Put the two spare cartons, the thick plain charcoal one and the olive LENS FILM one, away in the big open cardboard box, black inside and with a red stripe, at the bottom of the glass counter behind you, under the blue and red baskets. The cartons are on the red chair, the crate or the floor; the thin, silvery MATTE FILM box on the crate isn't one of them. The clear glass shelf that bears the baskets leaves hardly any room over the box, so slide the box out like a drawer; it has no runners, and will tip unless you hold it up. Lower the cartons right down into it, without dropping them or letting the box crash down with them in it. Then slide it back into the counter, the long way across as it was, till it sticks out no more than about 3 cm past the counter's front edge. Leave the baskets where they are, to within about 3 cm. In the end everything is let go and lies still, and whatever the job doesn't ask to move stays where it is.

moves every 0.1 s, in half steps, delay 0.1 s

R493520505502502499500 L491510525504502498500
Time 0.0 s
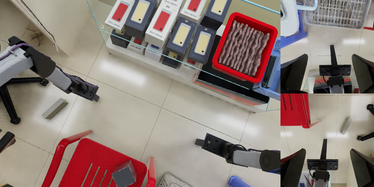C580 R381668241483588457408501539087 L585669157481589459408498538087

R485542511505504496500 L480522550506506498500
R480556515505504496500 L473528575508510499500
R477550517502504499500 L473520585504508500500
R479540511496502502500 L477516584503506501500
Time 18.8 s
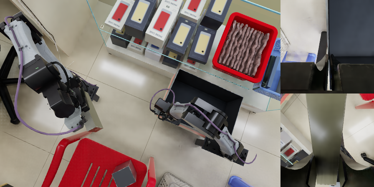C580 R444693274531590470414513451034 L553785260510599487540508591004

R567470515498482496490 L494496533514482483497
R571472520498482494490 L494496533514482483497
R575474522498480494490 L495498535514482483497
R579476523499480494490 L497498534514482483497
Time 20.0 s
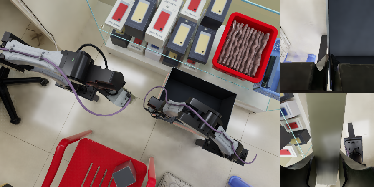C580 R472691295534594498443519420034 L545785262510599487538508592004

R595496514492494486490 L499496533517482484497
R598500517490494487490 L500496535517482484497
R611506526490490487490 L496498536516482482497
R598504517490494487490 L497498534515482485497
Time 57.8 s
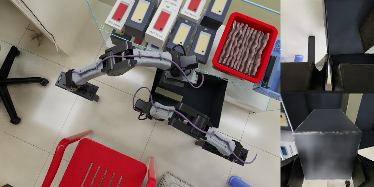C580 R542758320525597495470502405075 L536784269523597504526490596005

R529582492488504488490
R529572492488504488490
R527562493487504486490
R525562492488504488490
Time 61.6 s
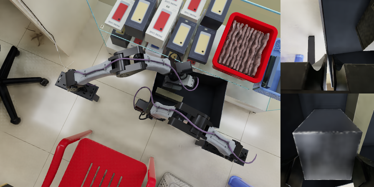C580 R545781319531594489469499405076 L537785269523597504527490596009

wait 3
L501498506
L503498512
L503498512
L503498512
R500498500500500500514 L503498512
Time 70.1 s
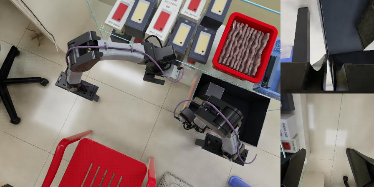C580 R518738319531594489468500405086 L590784253524597503540487591009

L501500508
L498500505
L497500503
hold
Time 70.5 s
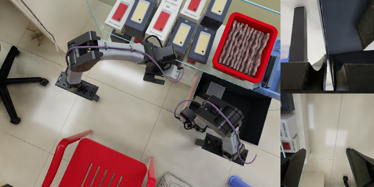C580 R518738319531594489468500405086 L591783255525597505539485591009

hold
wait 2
L510502524
L519502550
L527502573
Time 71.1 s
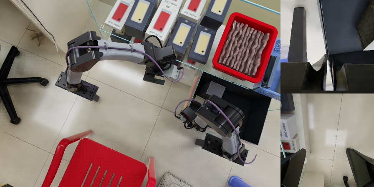C580 R518738319531594489468500405086 L592783256524597505540485591009

L527504589
L518502577501490497492
L518504577499486498492
L525506574497488497492
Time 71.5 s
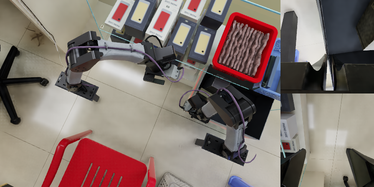C580 R518738319531594489468500405086 L597783268523597506544484588009

L522508562495490498492
L525510570497492497492
L527514573495490498492
L519514566496490500492
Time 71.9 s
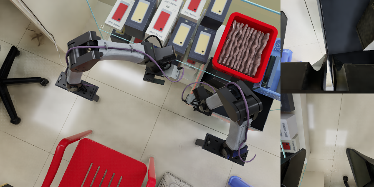C580 R518738319531594489468500405086 L601783277524597505542484589009

L515518570498492501492
L509520568499492503492
L503528558495492504492
L498532546495494509492
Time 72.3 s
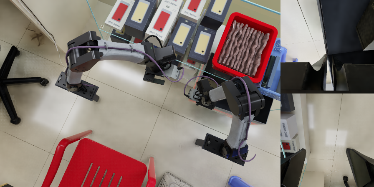C580 R518738319531594489468500405086 L606784285526597502540487591009

L491536534493496509492
L485540526492498512492
L482534523495498513492
L479526522499500513493
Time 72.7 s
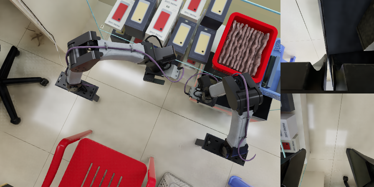C580 R518738319531594489468500405086 L607787288526596498538492592008

L479522518501500513514
L478522516501500513506
L477522517501500513500
L465528510499500522500
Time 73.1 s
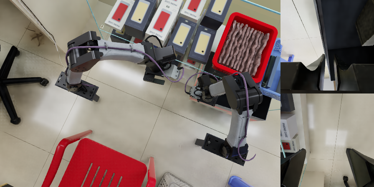C580 R518738319531594489468500405086 L609787289530595499537489592015

L465528510499500522500
L466528508499500522500
L466524508499500522500
L475512508512500517509
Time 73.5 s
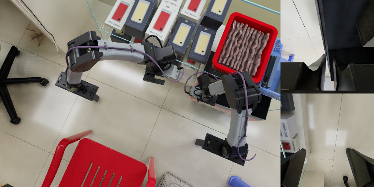C580 R518738319531594489468500405086 L609787289531595497538491592014

L485502511523500512509
L492494512533500506518
L501482513537500500512
L508474518539500494513
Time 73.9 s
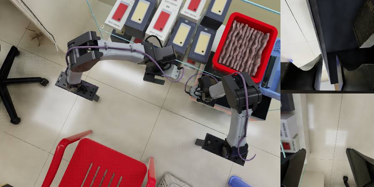C580 R518738319531594489468500405086 L609789291530595504538484591026

L510470518538498492506
L507468525542498491508
L503466533544498490505
L505464542545498487508
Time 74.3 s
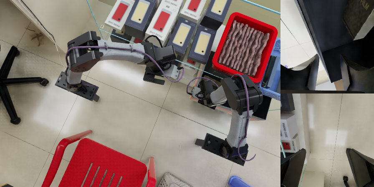C580 R518738319531594489468500405086 L613786291536591521536465587042

L508464549548498484505
L511466556549498483500
L511470556551498482500
L515474555549498481500
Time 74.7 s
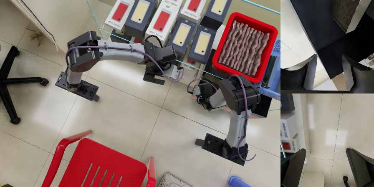C580 R518738319531594489468500405086 L615783296545582536532448579049

L514474557549496483500
L514476564550496485500
L515474570553496486500
L512476575552494489500
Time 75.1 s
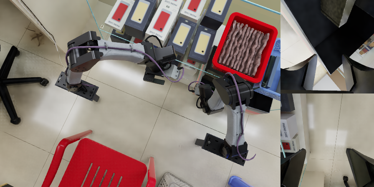C580 R518738319531594489468500405086 L620782300555568549523431569049

L514476579549496492500
L511474578546496496500
L506472571540494498493
L502476560535492500493
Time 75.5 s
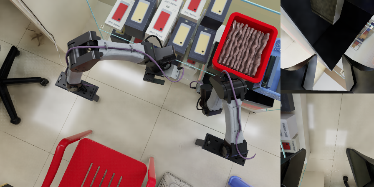C580 R518738319531594489468500405086 L624782307561554558517420557048

L499478553529492501495
L498480546525492502500
L497482545523492503500
L498484542523490503500
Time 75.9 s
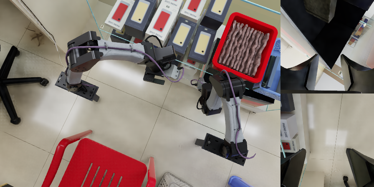C580 R518738319531594489468500405086 L626781311563546563514414550043

L497486538521490504500
L494488533518490506500
L491488530514490507500
L488490527512488508500
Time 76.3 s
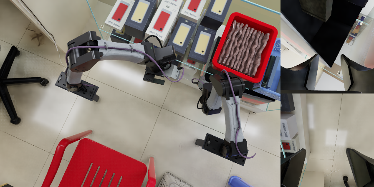C580 R518738319531594489468500405086 L627780313564542564512412546043

L487490525512488508500
L487492525512488508500
L487492525512488508500
L484492524510490509500
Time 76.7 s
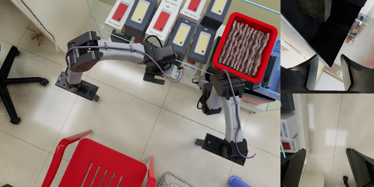C580 R518738319531594489468500405086 L627780313564541565511411545043

L485494522508490508500
L487496516505492507500
L488496514504492505500
L491498510502494506500
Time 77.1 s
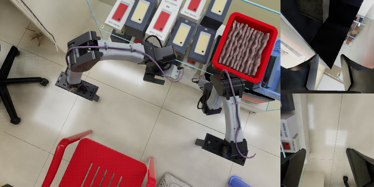C580 R518738319531594489468500405086 L627779315562540568512410542043

L492498508
L494500502
L496500502
hold
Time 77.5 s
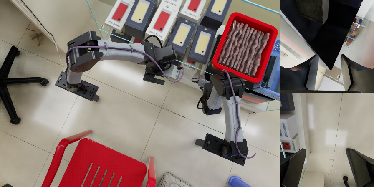C580 R518738319531594489468500405086 L626779316561540569512410541043

hold
hold
hold
L502496499
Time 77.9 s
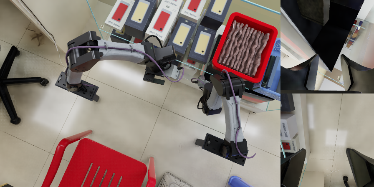C580 R518738319531594489468500405086 L626780316559541570513410542043

L501496497
L503496497
L503498497
L505498496
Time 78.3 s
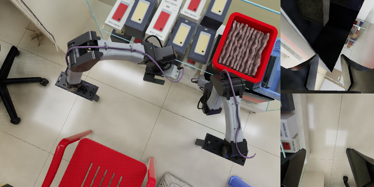C580 R518738319531594489468500405086 L625779317558541570513410542043

L503498497
hold
L488484483497502499500
L476470469494502501500
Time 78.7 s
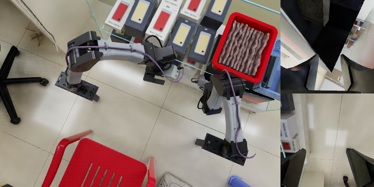C580 R518738319531594489468500405086 L625779317558541570513410542043

L463452459490502502500
L457454445482504503500
L464464437473506503500
L474476433467508503500
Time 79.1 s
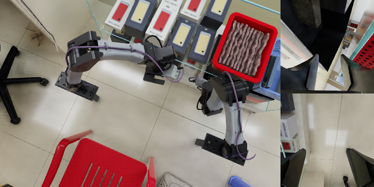C580 R518738319531594489468500405086 L617768316553543573517410541043

L480478437467510503500
L482482438466510502500
L485488430461508499500
L488494425458506498500
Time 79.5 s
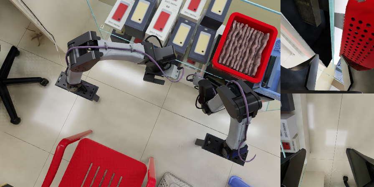C580 R518738319531594489468500405086 L610758314549551570525414545042

L499508431461504495500
L509524440466504491500
L515536448469502489500
L512534458476502489500
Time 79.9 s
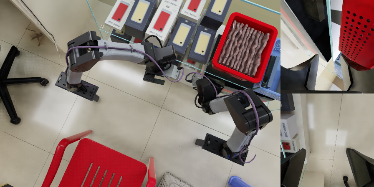C580 R518738319531594489468500405086 L608755310549558565527419551042

L509528466481500491500
L508526468483500490500
L510522472485500491500
L511520476486500493500
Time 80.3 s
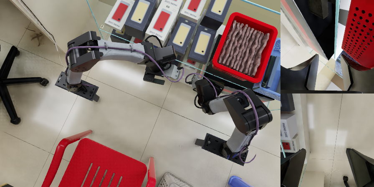C580 R518738319531594489468500405086 L608756307550560563526421555042

L510514483491502493500
L507508491496502495500
L505502496
L503496501
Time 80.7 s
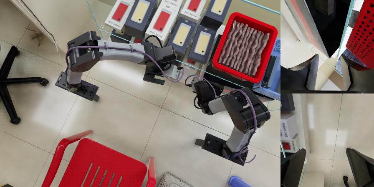C580 R518738319531594489468500405086 L609759305551562559525423560042

L501494502
L501494502
L501494502
L501496502
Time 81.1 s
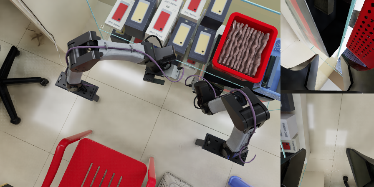C580 R518738319531594489468500405086 L609759304552562559524423559042

L501496502
hold
hold
hold
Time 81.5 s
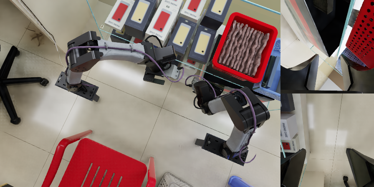C580 R518738319531594489468500405086 L609758304552562559524423559042

hold
hold
hold
hold
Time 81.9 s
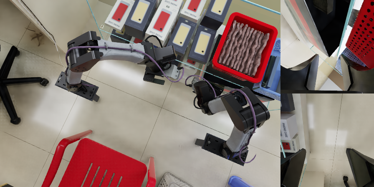C580 R518738319531594489468500405086 L609758304552562559524423559042

hold
hold
hold
hold
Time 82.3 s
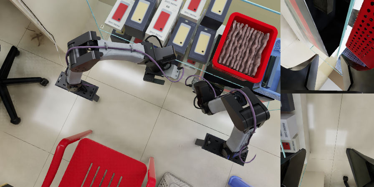C580 R518738319531594489468500405086 L609758304552562559524423559042

hold
hold
hold
hold
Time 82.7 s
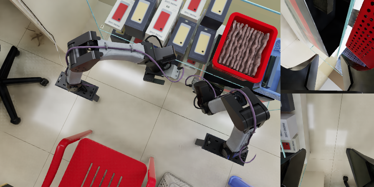C580 R518738319531594489468500405086 L609758304552562559524423559042

done
